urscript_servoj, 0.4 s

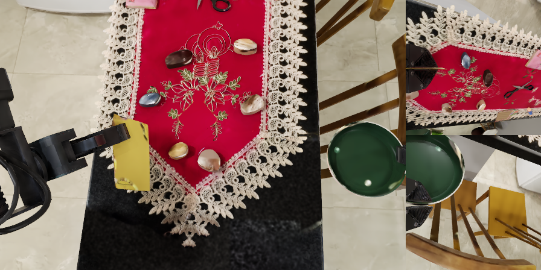R joints -36 -94 56 -119 -109 34 -11, 376 -325 -28, 38 32 -87, 16 -95 -28, 6. L joints 18 68 13 -142 136 26 50, 370 166 93, 51 -47 -72, 6 -82 58, 1. Camera 148 5 720, 33 5 -94, 2 -100 -4
servoj([-0.6207, -1.6362, 0.9754, -2.0818, -1.9079, 0.6015, -0.1926]) # right
rq_move(241) # right
servoj([0.3081, 1.1806, 0.2281, -2.4792, 2.3782, 0.4564, 0.8782]) # left
rq_move(252) # left

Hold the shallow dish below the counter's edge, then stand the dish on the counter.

servoj([-0.6238, -1.5073, 0.9695, -2.1152, -1.9702, 0.5816, -0.4012]) # right
rq_move(255) # right
servoj([0.3096, 1.1784, 0.2301, -2.4792, 2.3766, 0.4582, 0.8779]) # left
rq_move(255) # left
